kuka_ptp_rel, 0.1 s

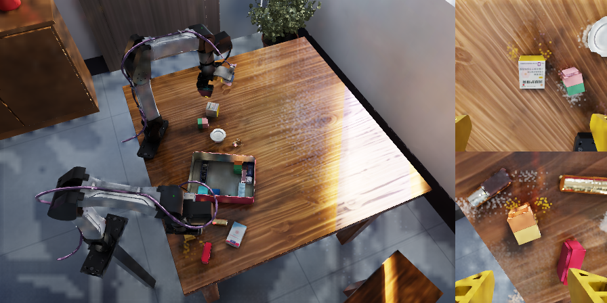R joints 15 93 71 -65 -6 -87, 279 -138 112, 0 12 -99, 98 20 3, 53. L joints 47 91 81 -76 4 46, 207 435 167, 9 0 -100, 0 -100 0, 92. Camera 495 -430 1084, -14 53 -84, 97 24 -1

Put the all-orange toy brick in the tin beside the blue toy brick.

R: PTP_REL {A1 0.66, A2 0.52, A3 -0.46, A4 0.32, A5 0.03, A6 -1.47}
R: GRIP(51.9)
L: GRIP(92.7)
